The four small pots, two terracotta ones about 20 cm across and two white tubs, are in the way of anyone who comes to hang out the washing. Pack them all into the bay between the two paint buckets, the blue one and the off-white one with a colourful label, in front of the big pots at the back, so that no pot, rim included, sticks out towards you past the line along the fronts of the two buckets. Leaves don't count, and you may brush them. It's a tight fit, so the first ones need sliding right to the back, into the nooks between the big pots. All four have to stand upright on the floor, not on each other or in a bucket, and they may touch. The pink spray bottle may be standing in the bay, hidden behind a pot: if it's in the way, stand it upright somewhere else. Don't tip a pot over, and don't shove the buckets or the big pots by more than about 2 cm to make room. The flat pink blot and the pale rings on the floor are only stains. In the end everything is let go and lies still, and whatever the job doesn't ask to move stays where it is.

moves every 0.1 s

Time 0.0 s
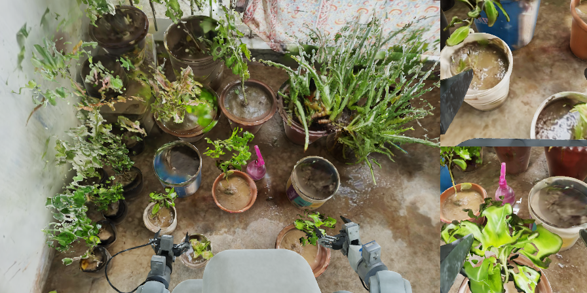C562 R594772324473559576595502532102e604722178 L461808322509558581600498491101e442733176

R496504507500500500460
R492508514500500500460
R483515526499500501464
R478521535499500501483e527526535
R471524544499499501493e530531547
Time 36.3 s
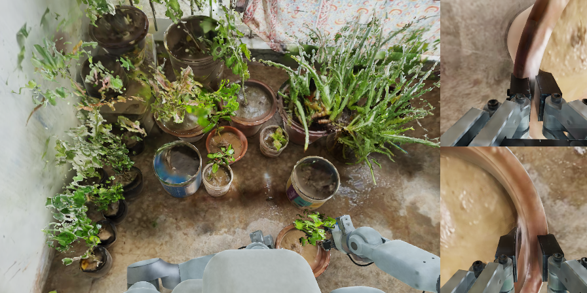C562 R606834315482597515595512530017e656692255 L566835301543589514585455528005e446762269

R494499498499499502484 L506495501
R494499498499499501484 L506495501
R494499498 L505495501
R493495498 L505492501
R493492498 L505488501
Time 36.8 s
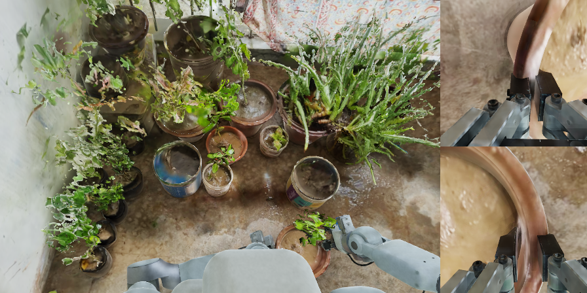C562 R606834314483597514595513530017e656692255 L567835301543589513585455528005e446762269

R493486499 L505483502
R493482502 L505479504
R493482503 L505479506
R492484504 L504481507
R492490503 L504486506e500497508
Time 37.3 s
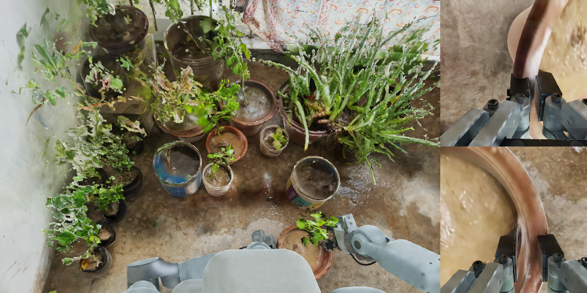C562 R607828313483598513595513530017e656688253 L567829300543589513585455528005e446762270

R492494503 L504491506e500497507
R493496503 L504493506
R493496502 L504493505
R493496502 L504493505
R493496502 L504493505
R493496502 L504493505
R493496503 L504493505
R488495510 L502491513
R484493516502499502490 L500490521502500499496
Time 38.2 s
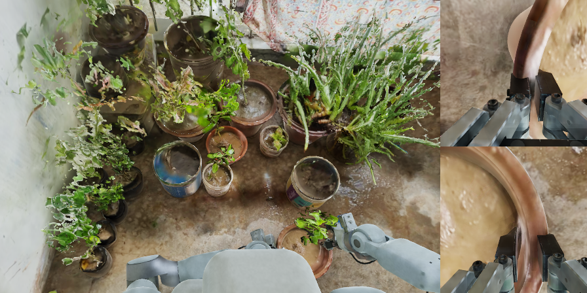C562 R606827314483598513595512530017e656689254 L566828301543590512585456528005e445761272

R479492525503499502490 L497489530503499499496
R475493528502499503490 L496489532503498498495
R469494533501497503490 L491490536503498498495
R466493537501497503490 L487489540503497498495
R458492545502496503490 L480488546503496498495
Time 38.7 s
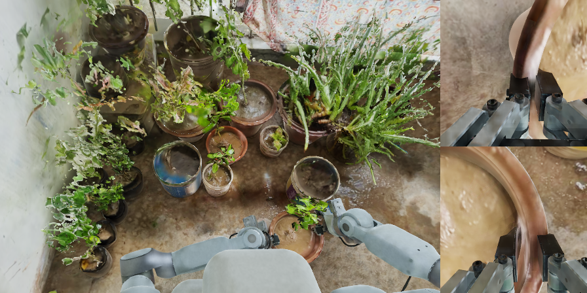C562 R599826327483598515594511532017e655696259 L560828313541590514585456529006e442759276

R453493548501494503490 L476488549502495498495
R449492551501493503490 L473487551503494498495
R449490551501493503490 L473486551503493497495
R451490551501492503490 L474485551503493497495e487495501
R452490552501492503490 L476485552503493497495e492496501
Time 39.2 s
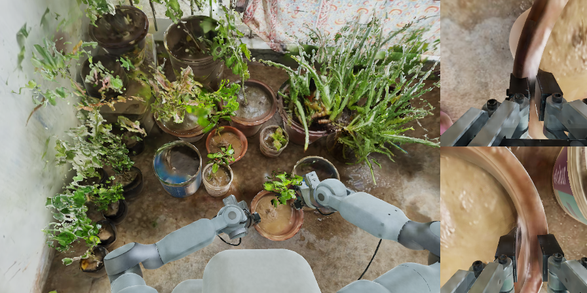C562 R581825351482597514591511541017e646703284 L542827333539590519582457537006e432755278

R456491554500492502490 L480486554502493497495
R459492555500492502490e459483561 L483486556502493497495
R468492558500493502490 L491487561503493497495
R474493560500494502490 L497488563503494497495
R483496555500495502490 L506490559503495497495e523498520
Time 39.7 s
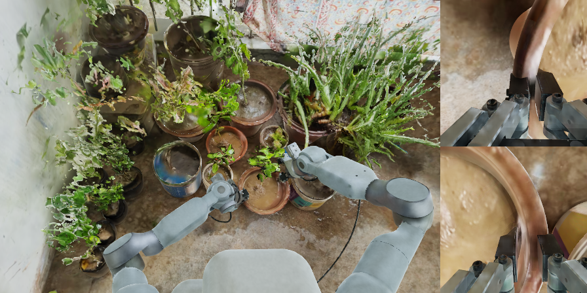C562 R568825379480597511586511551017e626698311 L532827357537590523578457546006e433752284

R488497551500495502490 L510491556503495497495e527498521
R493499542500497502490 L514493549503496497495
R494500537500498502490 L514493546503498498495
R493502529500498503490e465501519 L513495539502499498495
R493504523500499503490e466502516 L512496534502499498494
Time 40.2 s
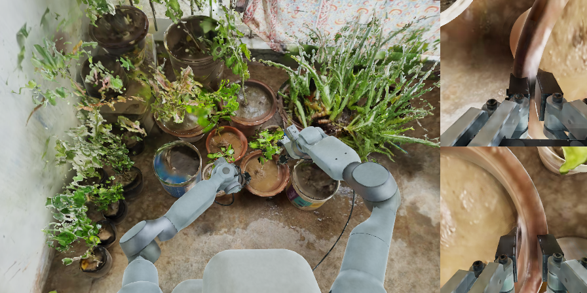C562 R570828401480597511583511555017e608699323 L534830377536590525575456549006e445750293

R493504515 L512496525502499497494
R491504509 L510495519503499497494
R488503502499499503490 L508494513502500498494e501492510
R488500499 L508492510e498491511
R486499500e490495505 L506490510503500498494
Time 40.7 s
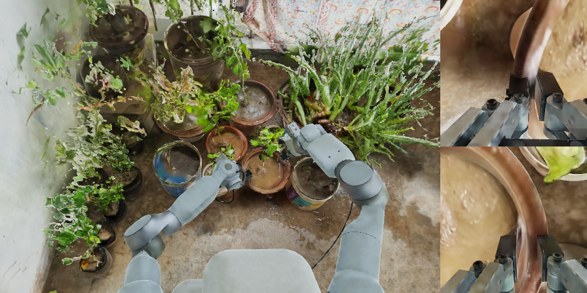C562 R571830405479597511583511554017e601702325 L536833381536590525575456550006e448748297

R485500500e488494506 L505491510503500498494
R488499501 L506491508503500498494
R491499501 L506491507502500498494
R493500502 L503492505e494495505
R495500503 L501493504e491494504
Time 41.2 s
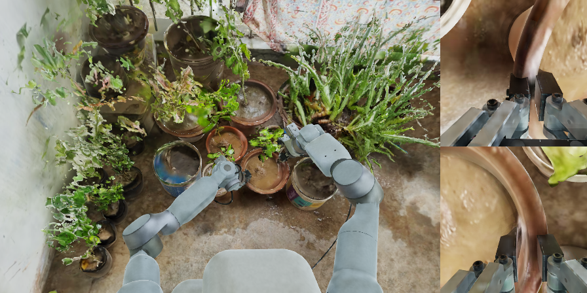C562 R570832404478597510582513555017e598702327 L535834381537590525574456550006e446747297

R497499506 L499492504
R500498508 L499492505
R502497508501500500520e493497503 L500492505502500499522
R503496507502500499520e495495503 L502493504502500499523
R503495506501500499516 L503494503501500499518
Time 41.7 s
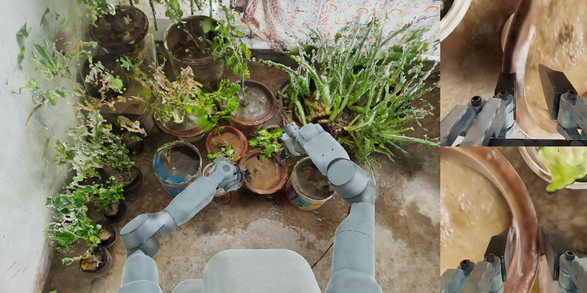C562 R570832406477597510582513555031e595703327 L535832381538589527574454549022e444747297

R500498501500500500505 L499498501500500500505
L497500501
L497500501
L497500501
L498501501
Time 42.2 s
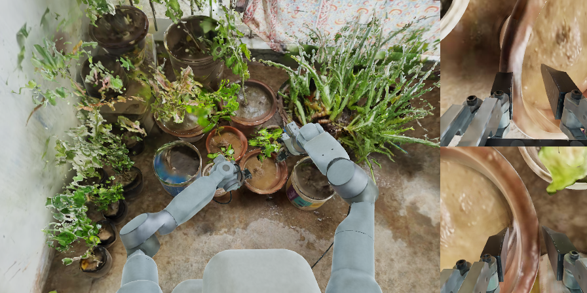C562 R570832406477597510582513555035e595703328 L535831382538588527574453549026e444747297

hold
hold
hold
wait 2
R502491499500500500505 L496492497500500500513
R504482498500500500505 L493483494500500500513
